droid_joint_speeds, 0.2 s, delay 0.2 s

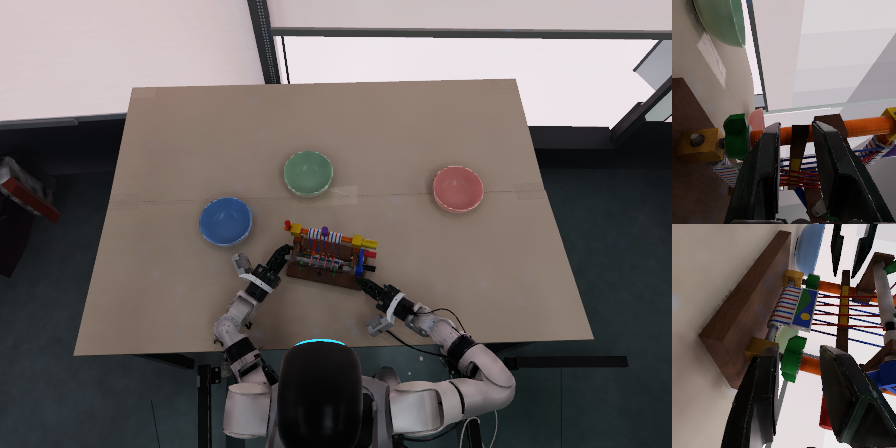R joints -23 -63 45 -10 -51 -12 -20, 273 -73 69, 58 78 -23, 1 28 96, 24. L joints -24 3 39 4 -85 66 0, 348 102 105, 82 -56 13, -14 3 99, 20. Camera -1 -8 1077, 39 -1 -92, -1 -100 0

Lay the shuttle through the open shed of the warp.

[0.00, 0.00, 0.00, 0.00, 0.00, 0.00, 0.00, 0.70, 0.13, 0.15, 0.12, 0.00, -0.20, 0.16, 0.01, 0.75]
